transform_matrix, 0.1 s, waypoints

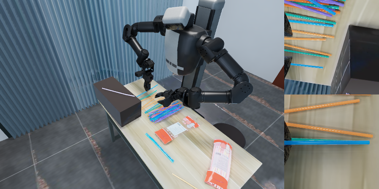R 205 -159 64, 10 7 -99, 8 -99 -6, 6. L 268 62 149, 19 -72 -67, 18 -64 74, 32. Camera 892 769 997, -43 -63 -65, -83 56 0
right matrix: 0.991 0.085 0.102 0.205 0.078 -0.995 0.069 -0.159 0.107 -0.060 -0.992 0.064; gripper: 0.006
left matrix: 0.965 0.175 0.193 0.268 0.261 -0.645 -0.719 0.062 -0.001 0.744 -0.668 0.149; gripper: 0.032

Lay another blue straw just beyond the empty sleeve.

right matrix: 0.989 0.119 0.090 0.214 0.100 -0.977 0.190 -0.119 0.110 -0.179 -0.978 0.072; gripper: 0.000
left matrix: 0.966 0.175 0.190 0.267 0.258 -0.644 -0.720 0.062 -0.003 0.745 -0.667 0.149; gripper: 0.031
